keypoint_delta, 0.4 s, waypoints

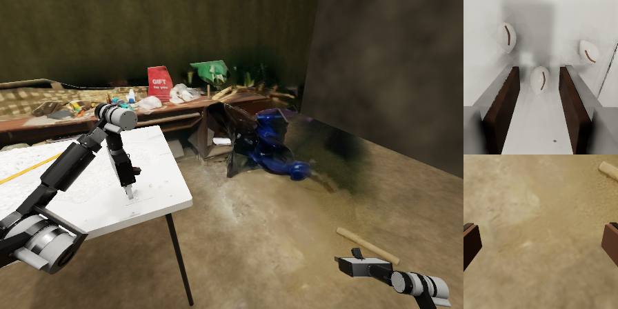R 466 808 568, -1 69 73, 100 1 1, 74. L -358 500 605, 0 100 0, 59 0 -81, 24. Base. Camera 517, 0 49 87, 100 0 0

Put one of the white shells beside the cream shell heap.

R500500500 L498505498503500495498500503
